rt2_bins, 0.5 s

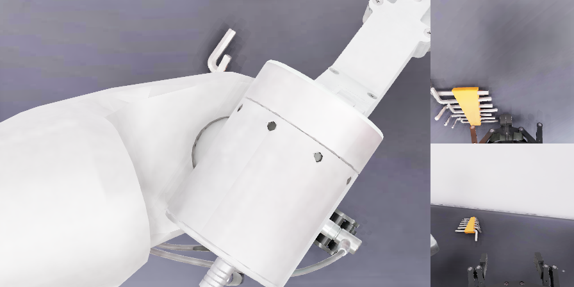R 459 -222 157, 80 14 -58, 17 -99 -1, 70. L 370 -8 10, 6 -4 -100, -57 -82 0, 0. Camera 303 -1 718, 15 6 -99, 0 -100 -6

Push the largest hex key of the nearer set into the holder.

0 128 128 128 128 128 128 0 132 134 128 128 128 128 255
